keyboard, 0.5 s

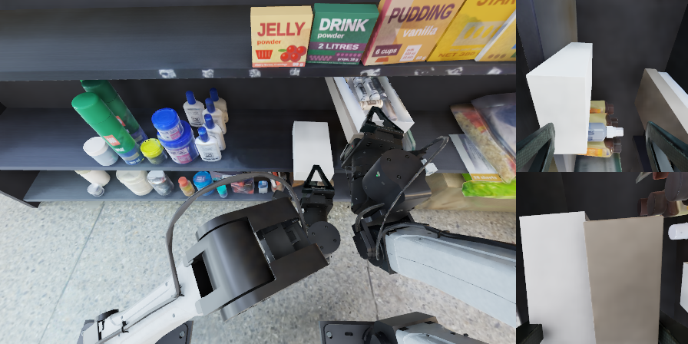R 224 337 325, 23 -2 97, -8 100 4, 60. L 138 485 281, 10 -4 99, -7 -100 -3, 79. Camera 541, 0 85 53, 100 0 0

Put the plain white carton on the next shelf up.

R> x4 L> f1 s1 x1
